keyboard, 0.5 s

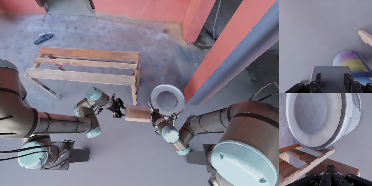R 93 892 268, -20 80 57, -7 57 -82, 1. L -113 902 290, 45 89 -4, 8 1 100, 49. Camera 1339, 0 90 44, 100 0 0

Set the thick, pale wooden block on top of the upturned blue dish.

R> d13 r9 w7 x1 L> d13 r8 w7
